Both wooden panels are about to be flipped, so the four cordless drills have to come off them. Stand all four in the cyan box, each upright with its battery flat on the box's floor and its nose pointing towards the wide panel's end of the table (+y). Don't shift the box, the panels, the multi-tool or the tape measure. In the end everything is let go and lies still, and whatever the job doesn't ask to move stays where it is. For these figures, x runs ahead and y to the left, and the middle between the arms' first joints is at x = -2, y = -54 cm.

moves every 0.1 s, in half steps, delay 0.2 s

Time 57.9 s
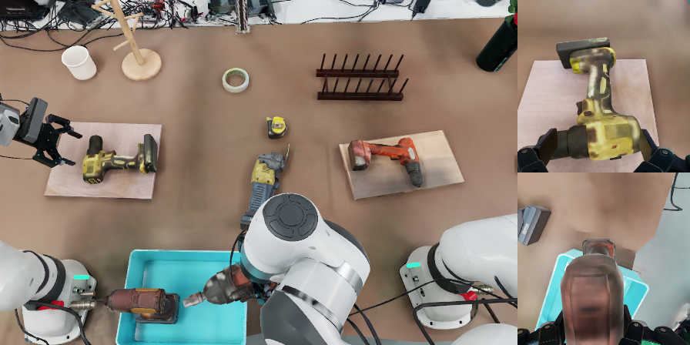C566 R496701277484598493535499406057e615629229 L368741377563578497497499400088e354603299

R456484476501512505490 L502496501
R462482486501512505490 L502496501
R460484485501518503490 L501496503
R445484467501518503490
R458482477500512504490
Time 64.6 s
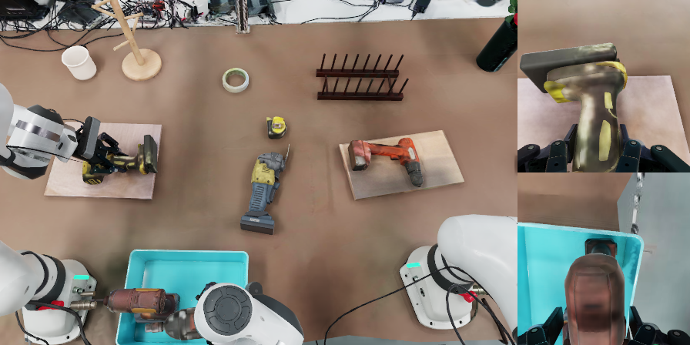C566 R473729257481598499509501400075e599652219 L394762376563578498497500400047e372610317

hold
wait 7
L500494500
L500488500
L499462502
L499438509
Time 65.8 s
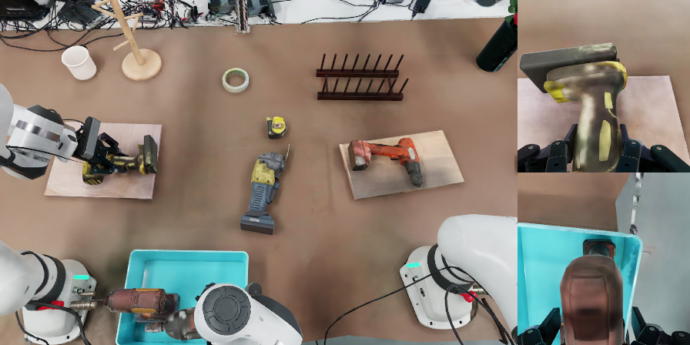C566 R472730256481598498509500400078e599653219 L394762375563578498497500400047e371609316

L502410520505498496490
L503404523506496494490
L500416516
L499446513
L500450519
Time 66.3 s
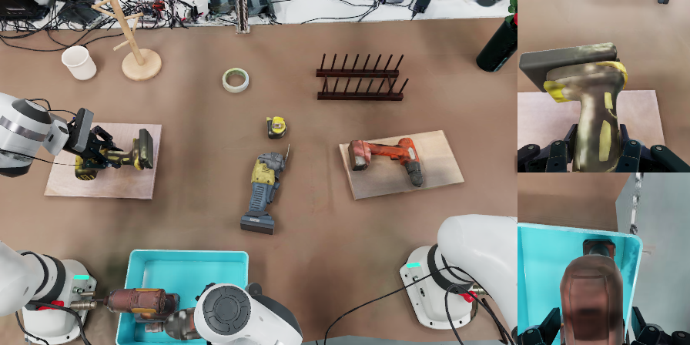C566 R472730256481598498509500400078e599653219 L394748374562578497496499400047e362604303

L499452521
L501442522
L502444520
L501456514
L501462517
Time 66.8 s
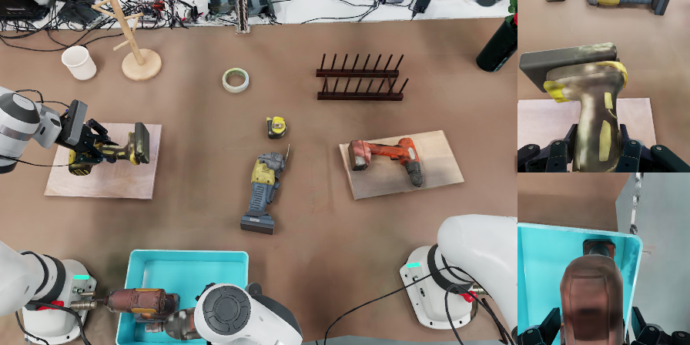C566 R472730257481598498509500400078e599653219 L394740374562578497497499400047e356602294

Re500510496 L502468520
Re500512496 L502468520
L500466519
L500460519
L500458519
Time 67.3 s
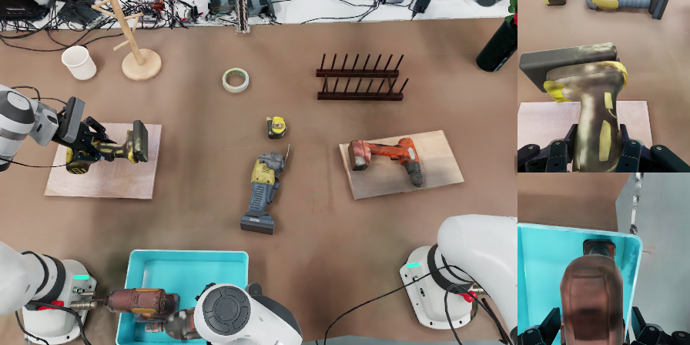C566 R472730257481598499508500400078e599654219 L394737374562578497496499400047e354602290

L501468517
L503476518
L500478519
L501478522
L501478522
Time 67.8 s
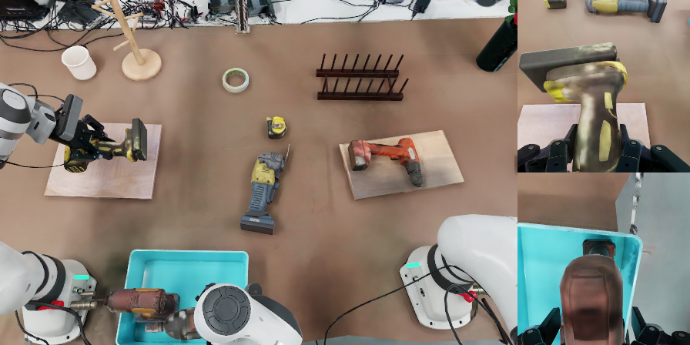C566 R472730256481598498509500400078e599654219 L394734373562578497496499400047e352602287

L501478522
L501482514
L500492504
L501496503
L501496503
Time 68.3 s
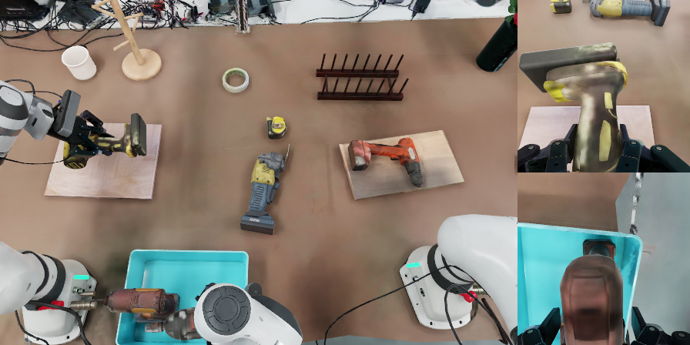C566 R472730257481598498509500400078e599654219 L394732376563577499497500400047e352602286

L501496503
hold
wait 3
R502492501 L505496503498498503490
R503484499 L510492506499496506490
R509460501 L524480507498488515490
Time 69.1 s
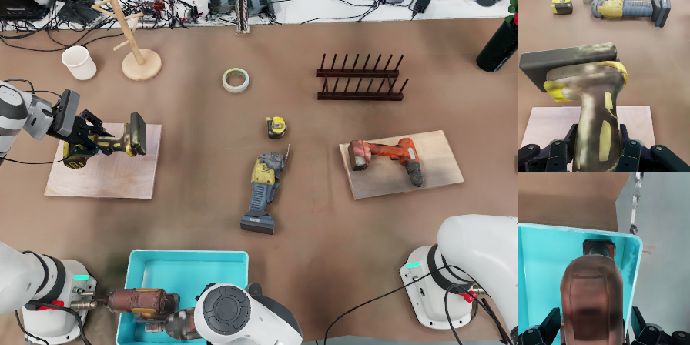C566 R472730257481598498509500400078e599654219 L394731376563577499498500400047e352602285

R516442500 L534472506498482520490
R523430509499496497510 L545468492496480526490
R525434520500492496510 L545470483493478526490
R518462520502494497508 L524484487496484519490
R521480534501488494500 L521484480497486517490
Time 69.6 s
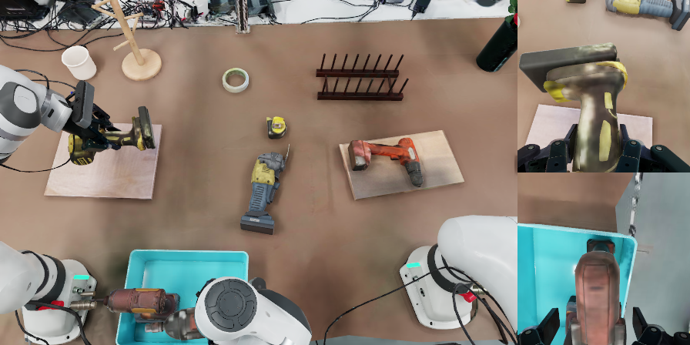C566 R475717258481598498511500401084e601649220 L403725377551586504512498401047e351602277

R528488550502478492500 L520486470494480522490
R525486548500482493500 L526484469496484521490
R520488547499482495500 L526484469497488517490
R524502552504476493500 L511494470492484516490
R526506560505476491500 L515492467493484519490
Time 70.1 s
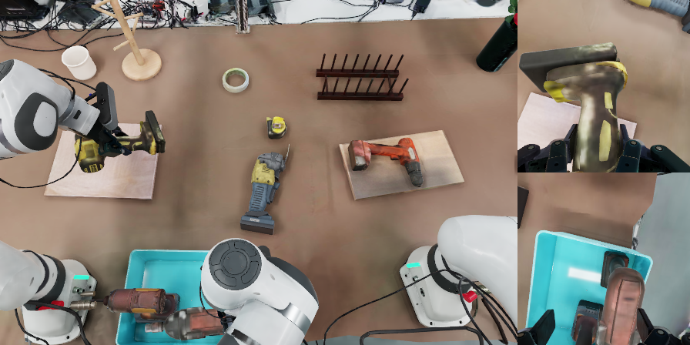C566 R480711268486599496525500403088e600643223 L410721370535593506527496404047e353603266

R525498562501476491500 L526486462494484517490
R525496559502474492500 L519488460491482518490
R526498558502476492500 L514492462490486517490
R529502557504476493500 L517492464490486517490
R529500560505474491500 L517492464490482517490
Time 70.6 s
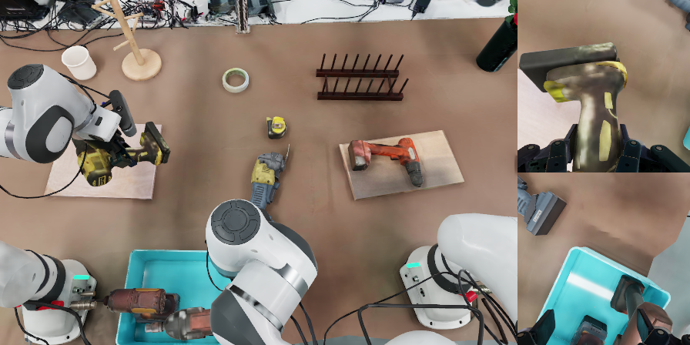C566 R487712284493600497547500411088e597639227 L415719359520598502543494410047e356605258

R528500559504478493500 L516492463490484517490
R526500558504476493500 L516490463489486514490
R529500560506474494500 L513492459488484516490
R529502557506476494500 L512494461488486516490
R529502557506476494500 L517494461486486515490
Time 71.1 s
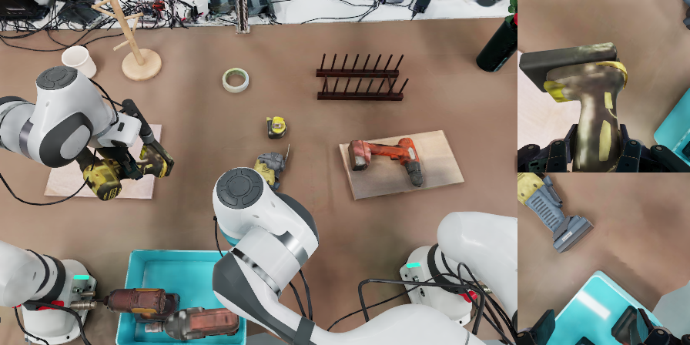C566 R495712300500600501568501426088e593636231 L420718347505600493559491420047e359605256

R528500562506474494500 L515494460484482514490
R528500559506478494500 L514494462484484514490
R529502557505478496500 L516494458484486511490
R530502558508474495500 L515494455482484510490
R531502556508476495500 L513496459484486511490
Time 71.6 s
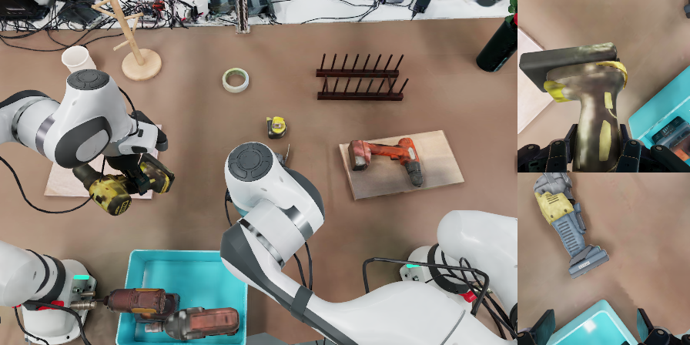C566 R501712314503600506581501441088e592633234 L423717337495598482571490430047e362605258

R531502556507476497500e503480518 L515496460484486511490
R532500559507474497500e505478519 L516496454481482512490
R531502556507476497500 L514496454480484509490
R532502555507476497500 L513496456481486507490
R533504557509474496500 L514494454481484507490
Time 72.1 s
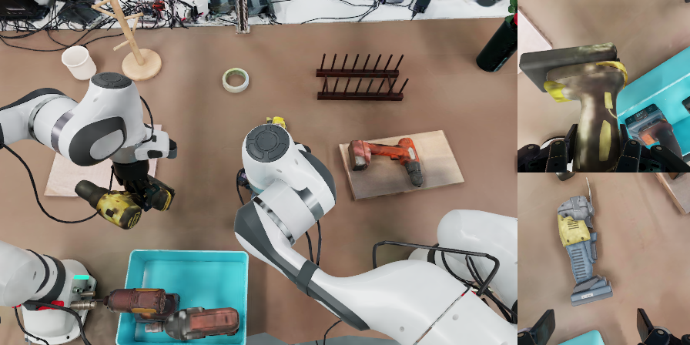C566 R509713329504599513592501462088e592630237 L427716325490594466582488444047e364604262

R534504556507476497500 L514496454480484509490
R534504556505476499500 L515496455479484508490
R534502556508474498500 L516496451478482505490
R535504554508476498500 L512496453478484505490
R534506551507476500500 L512496453481484505490
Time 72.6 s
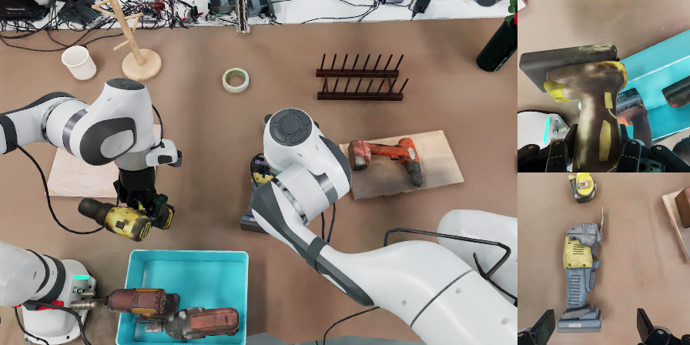C566 R518714344503598520599501484088e593627240 L430716313490586451590487459047e366603266

R535502554507474500500 L512496449478484505490
R539504552507476500500 L512496449479484504490
R538506549507476500500 L511496451477484503490
R538506549508474502500 L514496450476482502490
R538506549508476502500 L511496451476484502490
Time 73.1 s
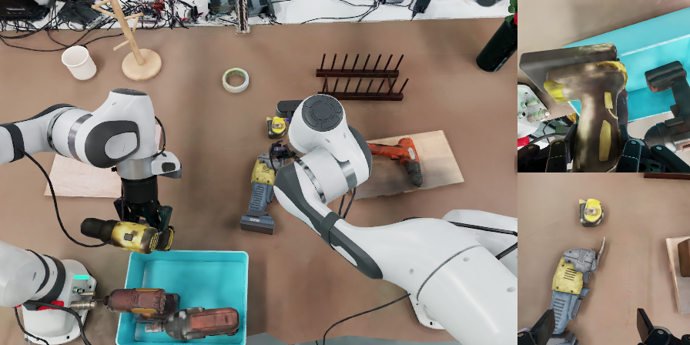C566 R527715358498596527600500507088e594623243 L434716301496577436596485476047e367602268

R539506547507476504500 L510498457480486502490
R539506547508474502500 L509494459480486502490
R540508543505476503500 L509492461481488500490
R541510544505476503500e529458553 L505494473486492501490
R540506545507472504500 L504496481490494501490
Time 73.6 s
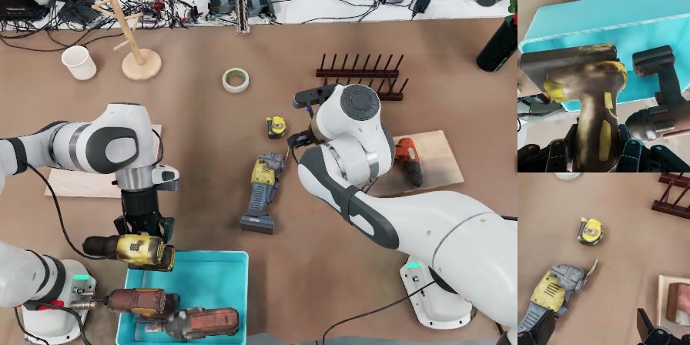C566 R538716371490594533596500529088e598617250 L437716290505566425598484492047e367602269

R542508542507474504500 L504494486491494499490
R546510540507476504500 L502494489493498500490
R544508539507474504500 L500494493
R546510535506476506500 L500494496
R546510535505474508500 L499494497
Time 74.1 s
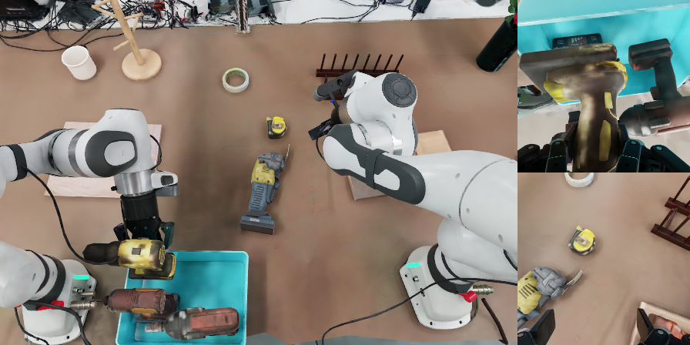C566 R550718382480591535586500551088e605608263 L438716287508562422599484497047e367602269

R549508535506472506500 L498494496
R549510532506476506500 L498494496
R551512528506476506500 L499496497
R550512526506472509500
R551512524505476508500
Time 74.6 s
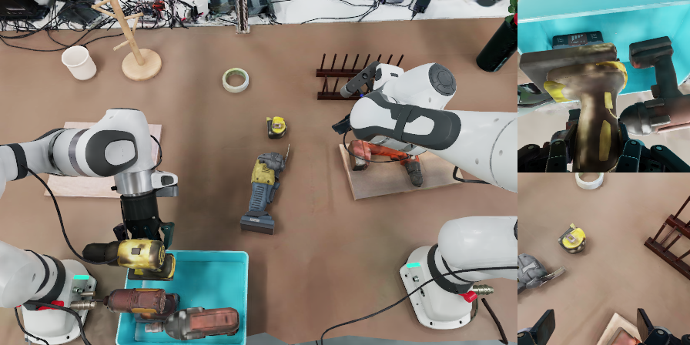C566 R564721391468589533572500569088e613603276 L437715287508561421599484497047e367602270

R553512520503476507500
R555514517505472508500
R556512515504476509500
R560514513504476509500
R556516508503472507500
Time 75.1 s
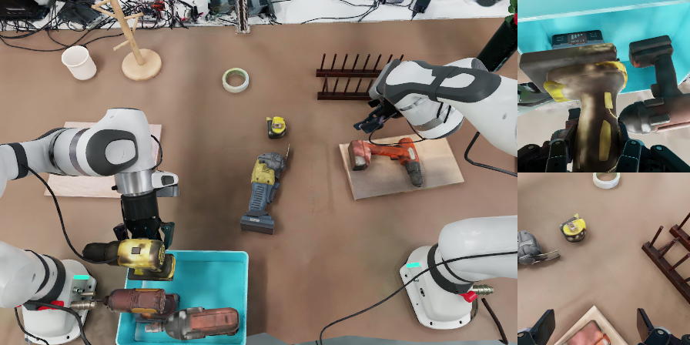C566 R579725395456585528554500584088e619601284 L437715287507561421599484497047e367602270

R556516504503476507500
R562516502502476508500
R560516494503472507500
R559516491501474505500
R560518490500478507500
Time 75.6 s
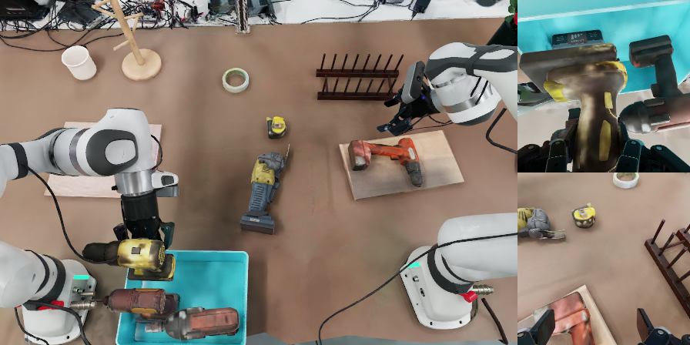C566 R594729396445581520534500594088e623601292 L437715287507561421599484497047e367602270

R559518484500480507500
R561520483500482504500
R560518478501486503500
R556518473499490502500
R558518470499494502500
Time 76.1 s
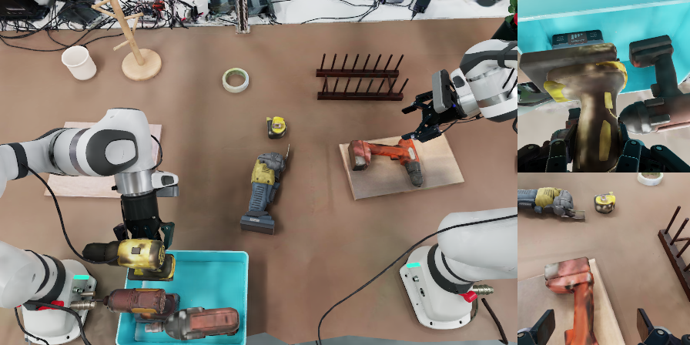C566 R610734392438578510516500599088e628601300 L437715286507561421599484497047e367602270

R542512481
R530510485
R525510485
R533512480
R526510483
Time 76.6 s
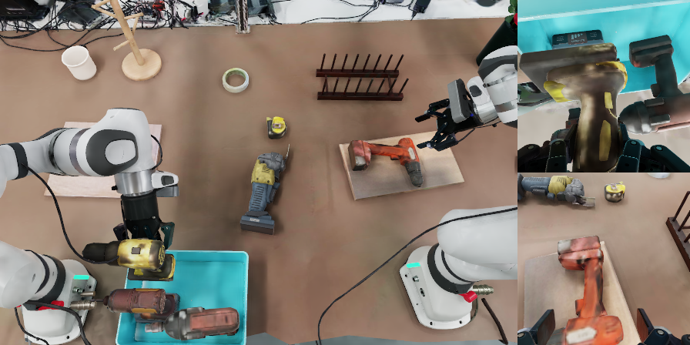C566 R620737386437577508513500599088e630602302 L437715286507561421599484497047e367602270

R519508488
R517506492
R511504493
R510502495
R510504495
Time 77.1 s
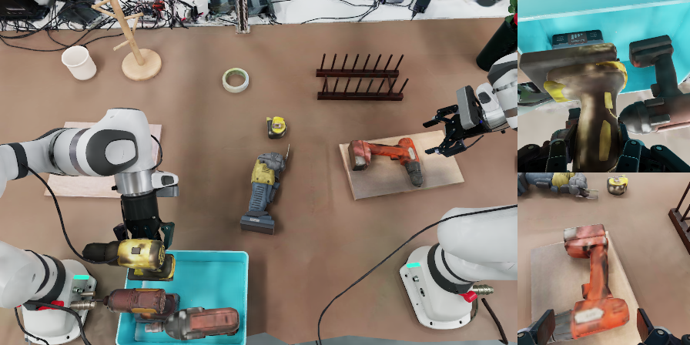C566 R626739383437577508513500599088e632602303 L437715286507561421599484497047e367602270

R514506492
R515506490
R509504494
R504500498
hold
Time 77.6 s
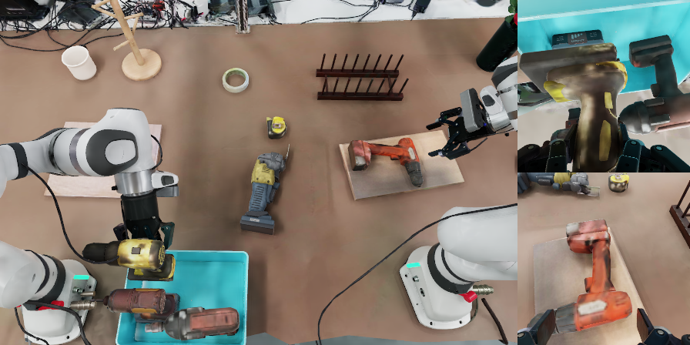C566 R628740382437577508513500599088e632602303 L437715286507561421599484497047e367602270

hold
R493506500500498500493 L500506500
R485512502500498500493 L500514500
R461528507500498500495 L500534500
R447540510 L500548500
R460532508 L501538498
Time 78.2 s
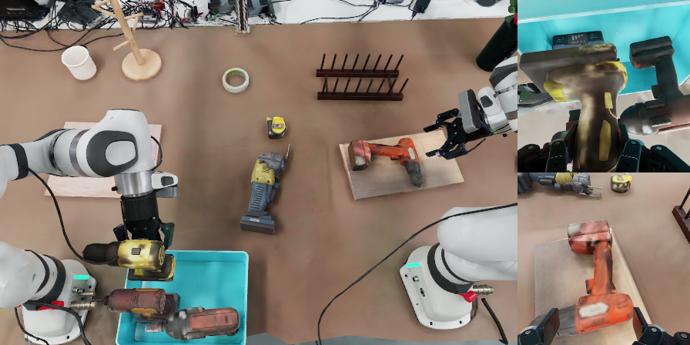C566 R626741382436577507512500599080e632602304 L437717286508561421599484497047e368602271

R464532509 L501538498
R459534510 L503544499
R450544509 L500554500
R453550509 L500562500
R458546512 L502564501
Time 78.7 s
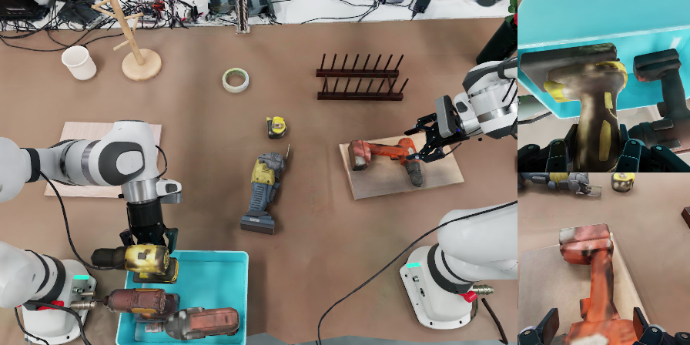C566 R614751383436577507511501599081e631604312 L437728286508561421599484497047e372602279

R473534507 L501546498
R477528507 L498540499
R480522509 L498538499
R481524505 L498540499
R487522502 L498536496
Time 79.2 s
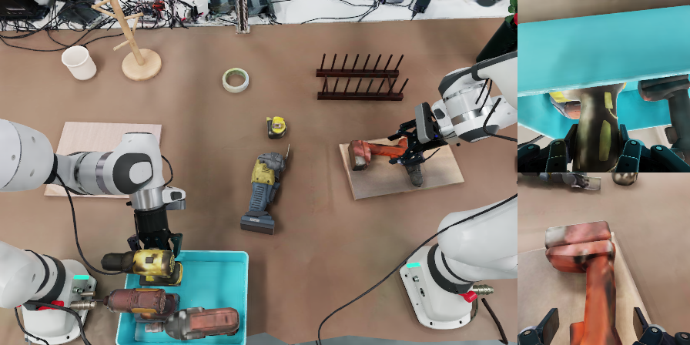C566 R606759384436577507511500599081e630607322 L438740287508561421599484498047e377603292

R497504505 L498514499
L498506499
R501500503500500500460 L498504496
R501500503500500500460 L496504495
R502500501500500500460 L497504498
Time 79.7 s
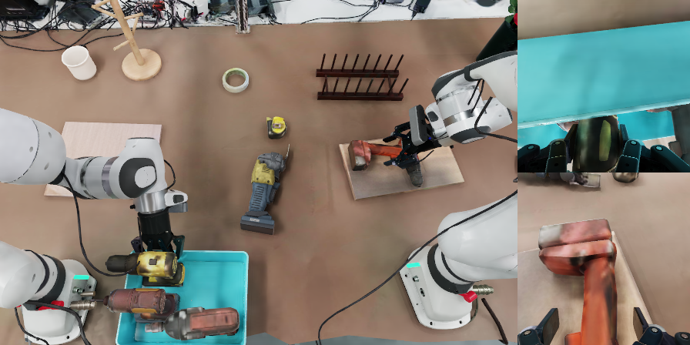C566 R603763385436577507511500599079e630608325 L438746287508561421599484498047e380605298

R500500500500500500460 L497502498
R500502500500500500460 L497502498
R500502500500500500460 L497502498
R500502500500500500460 L497502498
L497502498
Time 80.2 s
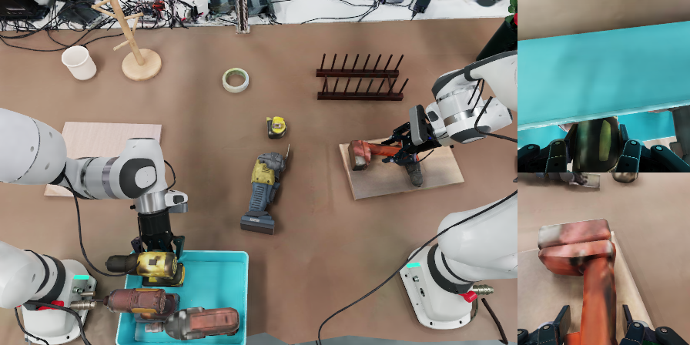C566 R603762385436577507511500599058e630608325 L438746287508561421599484498047e380605299

L497502498
L497502498
L498502496
L498502496500500500525
L497502498500500500525
L497502498500498500525
L501506505504498498518
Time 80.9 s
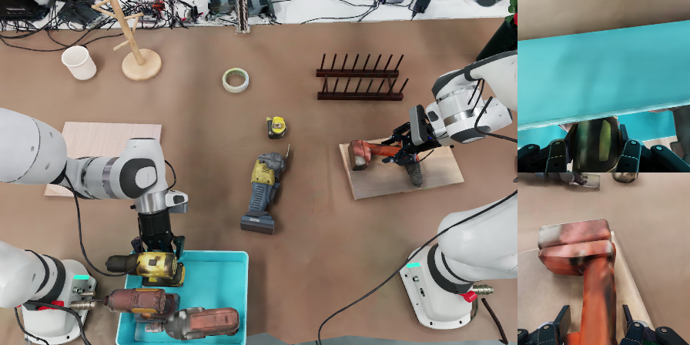C566 R603762385436577507511500599058e630608325 L437746286507560420599484497050e380605299

L503504507504498498510
hold
hold
hold
hold
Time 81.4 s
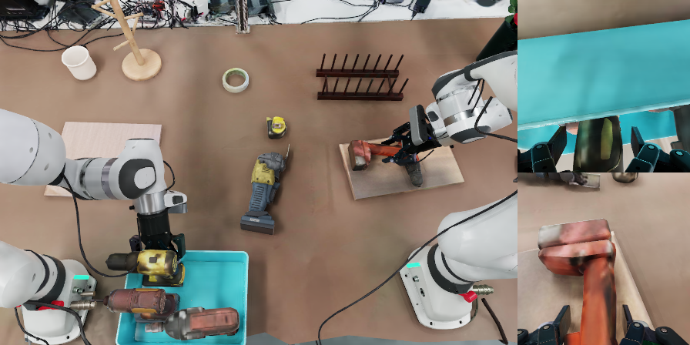C566 R603762385436577507511500599058e630608325 L437746286508561421599484498072e380605298

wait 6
R500496500
R500492500
R500474500
R500458500
R497428501
R495412501
R496440500
R498444499
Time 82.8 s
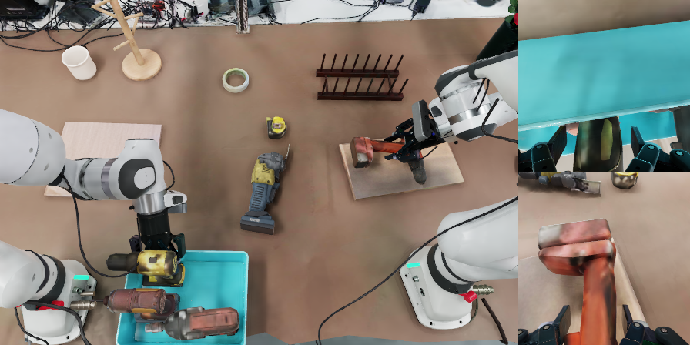C566 R604755385437578507511500599058e629605318 L437746286509561421599483498072e380605298

R498444499
R498426503
R495448501
R495468497
R498470499
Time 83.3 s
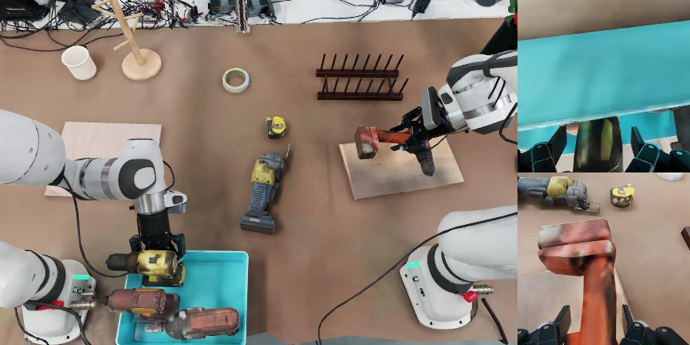C566 R604742385437577507511500599058e627602304 L437746286509561421599483498072e380605298

R498456503
R496456502
R496468500
R497474501
R497470501
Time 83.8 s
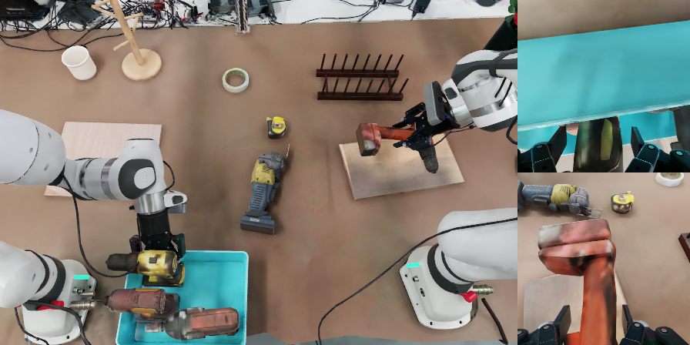C566 R604737385437578507511500599058e626601298 L437746286509561421599483498072e380605298

R497468501
R497468501
R497476501
R496482500
R495486501
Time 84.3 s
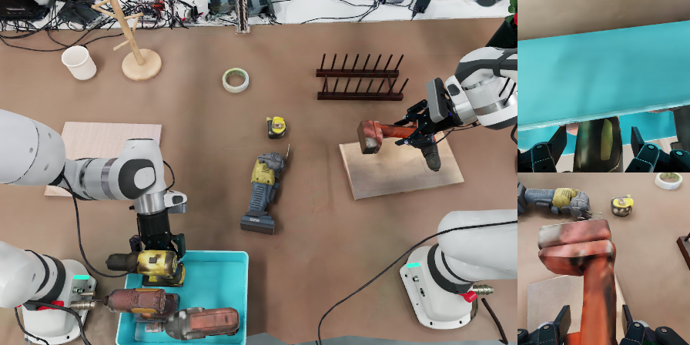C566 R604733385437578507511500599058e625601295 L437746286509561421599483498072e380605298

R496486502
R496484502
R496484502
R497488501
R500496500
hold
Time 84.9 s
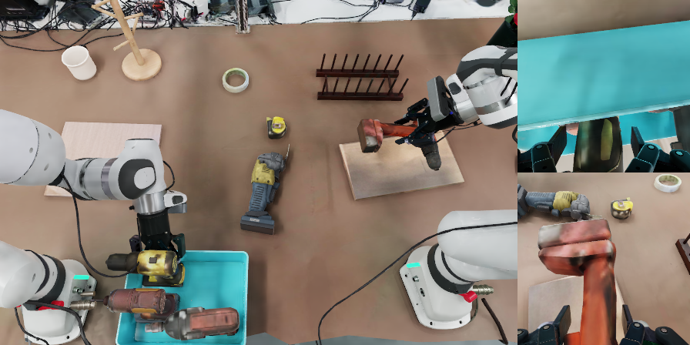C566 R603732385437577507511500599058e625601293 L437746286509561421599483498072e380605298

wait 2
R492496502499504497490 L500496504
R485492502499506495490 L498494511
R463484503499514486490 L498482527
R447478503500520481490 L495474539
R434476500500522477490 L494464552503502502500
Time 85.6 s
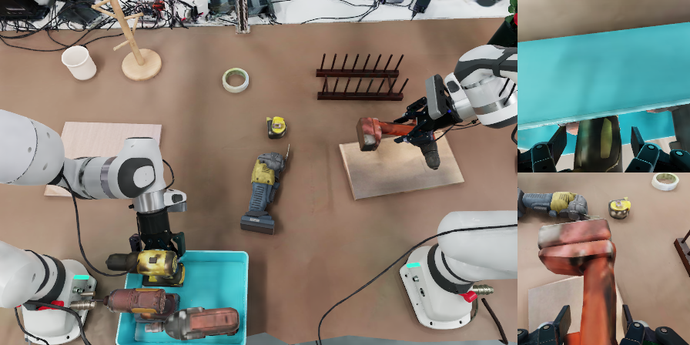C566 R602730385439579508515501599058e624601290 L437746288509561421599483498072e379604297

R434476497498524476490 L492460556510502503500
R460484501499518483490 L493468538510500503500
R463484499499516483490 L485466536512500503500
R462484498497520482490 L479466543515500502500
R456482499498518480490 L479462546517500503500
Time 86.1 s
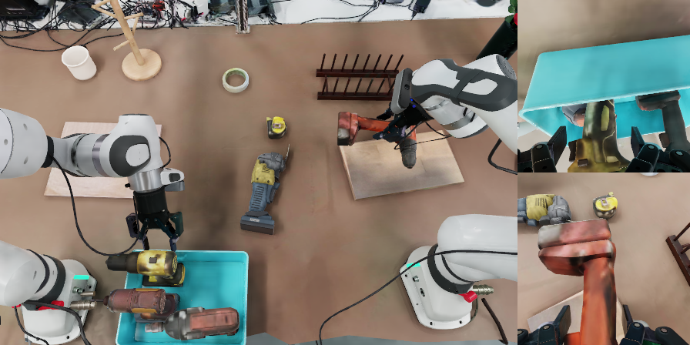C566 R587725385456588516532499595058e617602275 L436737299508566425599484497072e375603291

R450480493497516482490 L468462537512500503516
R461484495495518481490 L456468534513500501516
R463484496495518481490 L452468536512500500513
R454482491496518484490 L447468529511500502505
R460482490496518484490 L446472528509500501500
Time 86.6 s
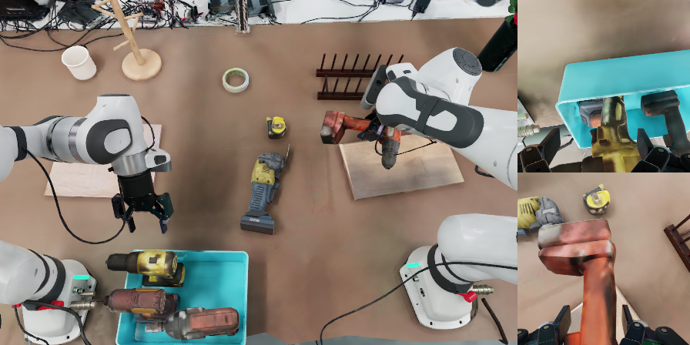C566 R575721382473595517547497588058e611605268 L429728310508576435599485495086e369602278

R460484490495516481490 L439472531509500501500
R449480483494520480490 L437470530509500501500
R444480480492524479490 L441470528509500501500
R459484487493516484490 L457480521
R458486484492514486490 L469488512502500501500
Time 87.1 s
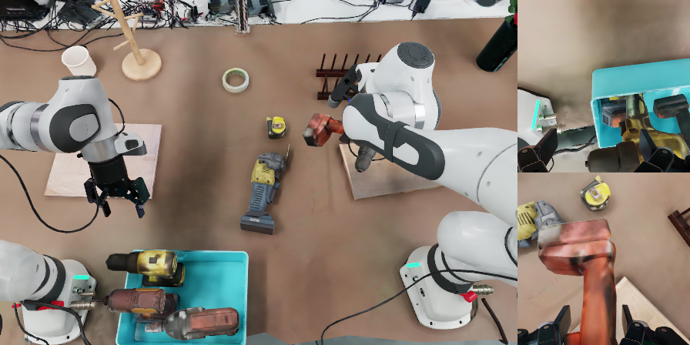C566 R563717377492599513561495579058e604608263 L415720318509582443599485494088e365603265

R458486481490520485490 L481494507503500502500
R457488483492514486490 L485494510
R450486479491514488490 L490496505
R456490476489520484490 L496502500
R460492481489514487490 L497502501
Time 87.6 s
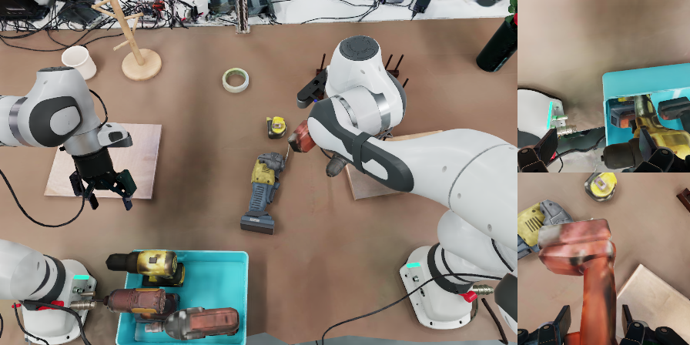C566 R551714370506600505572492569058e598610265 L410717321510583446599485494088e363604259

R450486479490514489490e493490547
R458490470485520486490e495488558
R460492473487514487490
R452488475489514491490
R458494465487520487490
